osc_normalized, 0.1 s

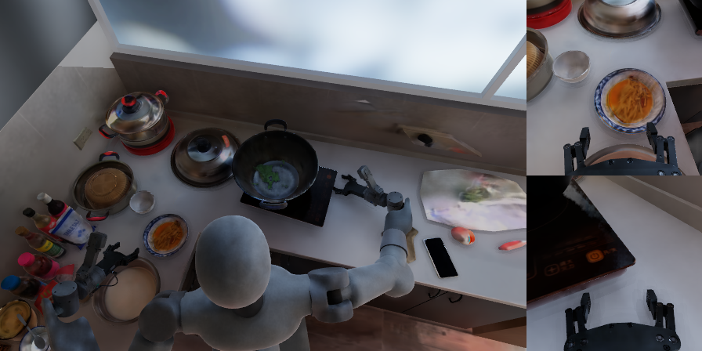R 520 -434 20, 68 63 -37, 68 -73 0, 70. L 258 418 187, 74 -32 -60, -39 -92 0, 70. Camera -155 -46 1235, 53 -4 -85, -11 -99 -3

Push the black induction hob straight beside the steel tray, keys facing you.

[0.007, 0.012, 0.005, 0.000, 0.000, 0.000, -1.00, 0.000, 0.000, 0.000, 0.000, 0.000, 0.000, -1.00]
